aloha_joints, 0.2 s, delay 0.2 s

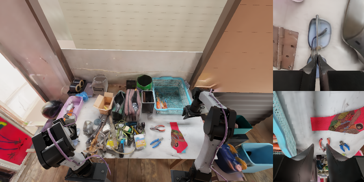R joints -7 119 97 -72 1 77, 375 -314 133, -7 -1 -100, -99 -11 7, 25. L joints 46 85 25 1 10 24, 198 484 37, 47 25 -85, 36 -93 -7, 3. Camera -102 30 885, 68 3 -73, 8 -100 3
[0.808, 1.482, 0.438, 0.016, 0.173, 0.412, 0.04, -0.122, 2.085, 1.700, -1.258, 0.016, 1.340, 0.29]

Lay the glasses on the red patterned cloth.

[0.733, 1.089, 0.650, -0.479, 0.145, 0.394, 0.00, -0.122, 2.085, 1.700, -1.258, 0.016, 1.340, 0.30]
